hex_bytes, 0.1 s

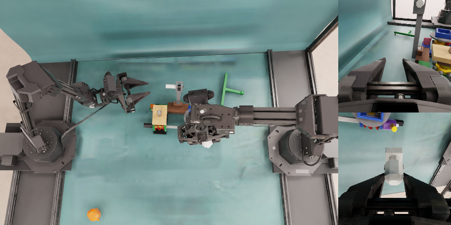R 112 864 157, 23 96 -14, 97 -23 6, 34. L -102 951 377, 96 9 26, 26 -1 -97, 33. Camera 1039, -1 96 28, 100 1 0

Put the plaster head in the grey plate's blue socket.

8F97BD7A789D74B838D32800800800800800800879
